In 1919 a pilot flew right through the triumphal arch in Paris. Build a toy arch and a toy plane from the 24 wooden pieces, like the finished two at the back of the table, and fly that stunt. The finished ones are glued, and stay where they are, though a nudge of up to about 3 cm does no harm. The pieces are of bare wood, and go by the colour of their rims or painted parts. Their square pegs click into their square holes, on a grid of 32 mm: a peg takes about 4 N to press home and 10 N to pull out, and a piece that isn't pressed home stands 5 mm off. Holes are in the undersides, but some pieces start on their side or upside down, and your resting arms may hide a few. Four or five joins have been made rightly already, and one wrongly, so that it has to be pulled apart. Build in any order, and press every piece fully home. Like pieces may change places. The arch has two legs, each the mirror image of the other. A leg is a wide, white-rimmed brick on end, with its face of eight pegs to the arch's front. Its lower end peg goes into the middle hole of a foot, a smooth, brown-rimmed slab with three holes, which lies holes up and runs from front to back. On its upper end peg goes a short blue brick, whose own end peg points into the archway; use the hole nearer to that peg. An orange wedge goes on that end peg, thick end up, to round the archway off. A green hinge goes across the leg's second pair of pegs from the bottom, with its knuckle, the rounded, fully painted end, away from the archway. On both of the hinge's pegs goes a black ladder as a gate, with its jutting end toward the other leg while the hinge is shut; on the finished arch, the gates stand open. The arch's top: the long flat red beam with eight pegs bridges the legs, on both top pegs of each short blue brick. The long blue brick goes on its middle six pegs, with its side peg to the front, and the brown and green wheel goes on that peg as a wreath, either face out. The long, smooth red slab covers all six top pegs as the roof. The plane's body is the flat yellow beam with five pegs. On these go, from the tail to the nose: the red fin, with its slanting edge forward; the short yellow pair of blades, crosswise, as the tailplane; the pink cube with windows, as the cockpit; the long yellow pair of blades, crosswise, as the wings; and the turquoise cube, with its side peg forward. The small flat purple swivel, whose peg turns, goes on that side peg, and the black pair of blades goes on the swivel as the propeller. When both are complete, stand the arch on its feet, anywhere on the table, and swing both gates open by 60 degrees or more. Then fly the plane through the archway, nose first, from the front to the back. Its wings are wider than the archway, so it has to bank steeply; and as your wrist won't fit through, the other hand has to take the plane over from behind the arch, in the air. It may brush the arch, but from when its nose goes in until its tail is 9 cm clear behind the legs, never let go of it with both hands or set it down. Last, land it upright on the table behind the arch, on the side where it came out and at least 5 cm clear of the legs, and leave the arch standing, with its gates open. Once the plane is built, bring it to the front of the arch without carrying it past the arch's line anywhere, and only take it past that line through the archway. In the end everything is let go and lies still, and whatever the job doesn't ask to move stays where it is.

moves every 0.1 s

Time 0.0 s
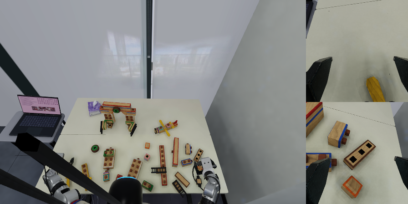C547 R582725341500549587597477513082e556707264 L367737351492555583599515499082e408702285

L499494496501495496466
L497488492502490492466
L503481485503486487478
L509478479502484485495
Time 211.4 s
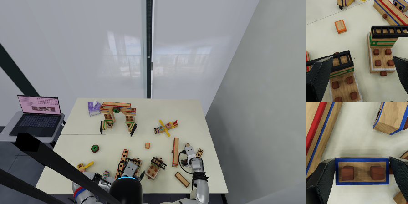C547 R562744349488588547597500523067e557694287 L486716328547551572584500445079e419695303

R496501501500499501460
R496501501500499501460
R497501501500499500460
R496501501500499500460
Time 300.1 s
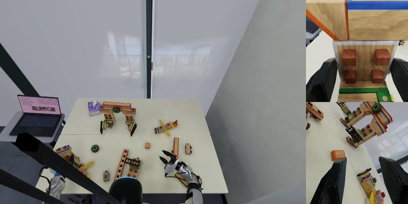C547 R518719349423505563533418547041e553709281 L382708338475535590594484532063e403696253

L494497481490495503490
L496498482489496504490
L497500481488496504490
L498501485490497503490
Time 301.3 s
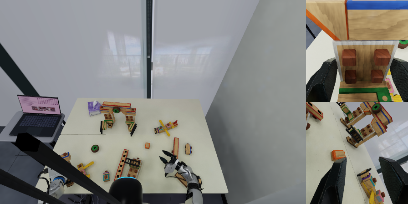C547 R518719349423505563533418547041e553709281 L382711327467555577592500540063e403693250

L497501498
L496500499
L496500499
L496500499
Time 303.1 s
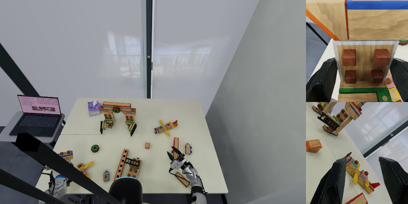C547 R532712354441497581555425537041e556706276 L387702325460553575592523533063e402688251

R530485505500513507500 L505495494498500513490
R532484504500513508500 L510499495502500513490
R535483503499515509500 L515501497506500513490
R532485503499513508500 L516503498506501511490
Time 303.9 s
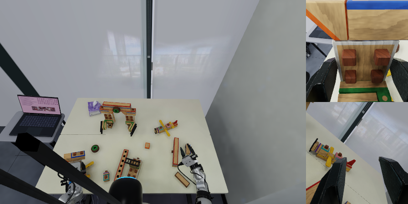C547 R554704355469491595577439519041e559702270 L401702328458534584590530532063e403694251

R535484497499514509500 L535510517509506490490
R532485497499513508500 L532509517508505490490
R531485496499513508500 L533507517507505490490
R530487495498513509500 L534506518506506489490
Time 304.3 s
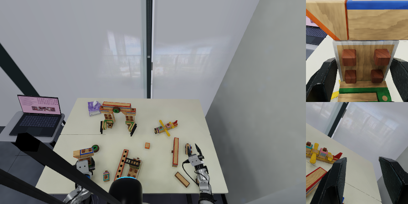C547 R564700354485491599585448508041e560699267 L413703335468527591595516529063e403696257

R530487494498512509500 L535504518506506489490
R528487494498511509500 L536505517504507489490
R527488493497511509500 L537504516503507490490
R526489493497511509500 L539504516502508490490
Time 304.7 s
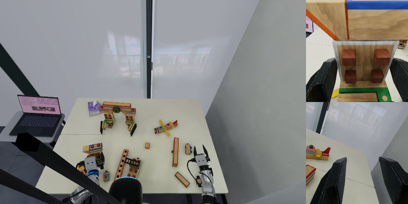C547 R574698351500494600591458498041e561695263 L426701342480522595598500521063e403699267

R517490496498508506500 L525507510500505494490
R515492495498507506500 L527507508499506494490
R515493494496508507500e501494493 L531503509500507494490
R519493492495509509500 L542497513502510492490
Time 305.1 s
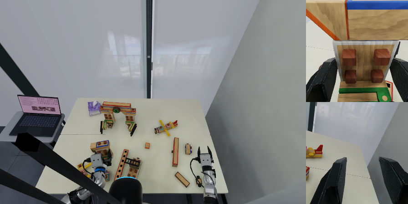C547 R579696349509499600594467491041e561693261 L436700346489520597599490513063e405703276

R513493495497506506500 L528503508500507496490
R510496494496506506500 L529503506499507497490
R507497494494506507500 L533499507501508497490
R508498492492507509500 L545494509502511495490
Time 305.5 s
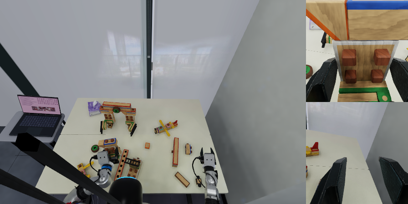C547 R583696347517507598596476485041e561690259 L447699349498519598598483505063e410707285

R506496496495504506500 L530499505500507498490e512502520
R502498496495503506500 L531499503500508499490e513500520
R499502495493503506500 L535498503500509499490
R498505494490504508500 L547494504501512497490
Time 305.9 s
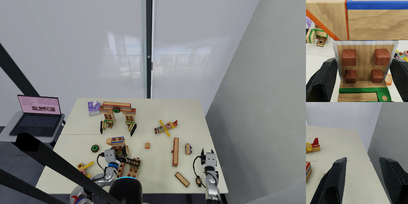C547 R583698345520516597597484483041e562688258 L458697351508518598598478496063e416708292

R498501496493503505500 L532496502501508499490
R495503496492502505500 L532498500500508500490
R492507495491501505500 L536497499501508501490
R489511494488501507500 L548494499502511500490
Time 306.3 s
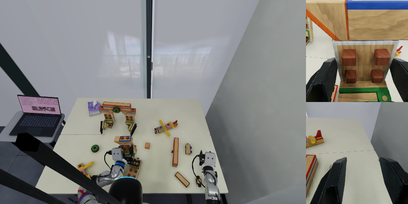C547 R581700344520528594598490482041e562685257 L469696352517518597596475488063e423709298

R493506496492501504500 L533497499501508501490
R491508495491500504500 L533498497501508502490
R489511493490499504500 L537498495502509503490
R485516492487499505500 L548496493502511503490
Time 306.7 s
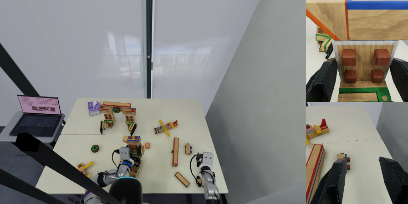C547 R576704342516540590599496484041e562683257 L481696351525518595595475480063e430710303

R490510495491500503500 L534498494502508503490
R489514494491499503500 L533500493502507504490
R487520492490499504500 L537501491503508505490
R483526490487498504500 L548501489503511505490
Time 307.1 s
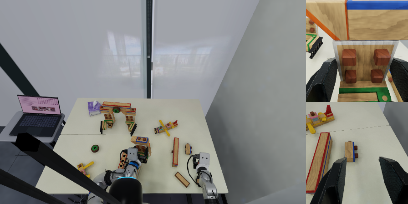C547 R571710340512550586599500486041e562682257 L491697350531519593594478473063e437709306

R489519492490499503500 L533500491503508505490
R496510495494500501500 L532504490503507506490
R502503497 L536507488504507507490
R503502498 L545509485505509507490
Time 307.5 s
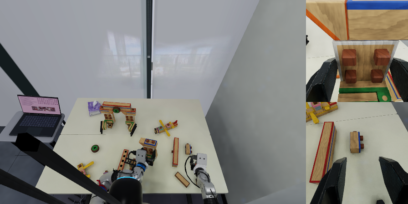C547 R568713339509556583599502487041e562682257 L502700348536521591593483467063e445710307

R503501498e500505499 L532505489505507506490e522504498
R503501499e500505499 L529509489505506506490e520506495
R503500499 L531514488506506507490
R504501498 L536517486507507508490
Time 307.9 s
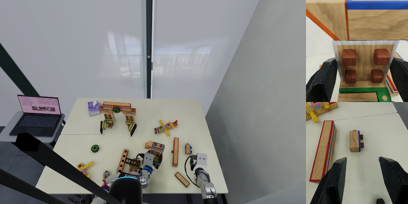C547 R569713338510557582599502487041e562683257 L511705345539521590592490463063e451712305

R503500500 L528513487506506506490
R502498501 L520512489505505505490
L516512490505505503490
L516512490505505503490e507509491
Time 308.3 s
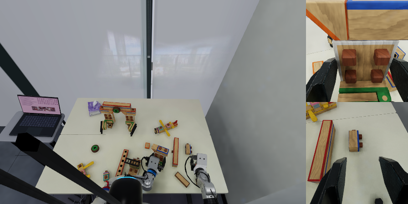C547 R569713338510557582599501487041e562683257 L515711344539521590592496460063e454713304

L515509490505505502490e507508491
L515505490505505502490
L513502491505504502490
L514501490504504500490
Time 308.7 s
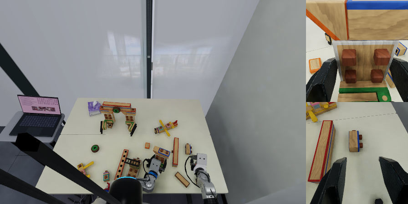C547 R569713338510556582599501487041e562683257 L517716343540520590591500460063e455716301

L513500491503504500490
Re500506500 L513500491503505500490
Re500506500 L513500490504505501490
R500502499 L512498490504505500490
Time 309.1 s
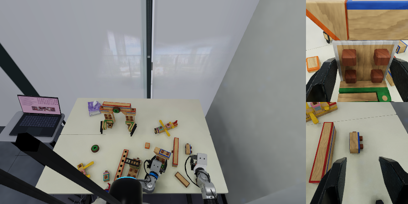C547 R569713339510556583599502487041e562684257 L518719343540520589591501459063e455717300

R500502499 L511495491503504500490
L510493491502504499490
L510493492502504499490
L510493492502504499490
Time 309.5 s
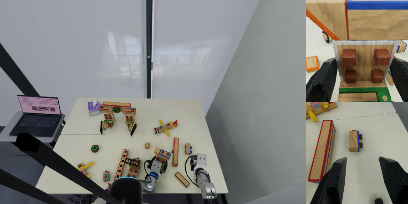C547 R569713338510556582599501487041e562684257 L519719343541519589591501458063e455717300

L510493492502504499490
L508494493503503500490
L505495495502502500490
L503497497
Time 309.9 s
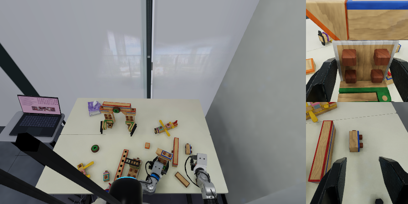C547 R569713338510556582599501487041e562684257 L521718341543518588590501456063e456717300

L501498499
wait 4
L500504500
L500508499
L500510499
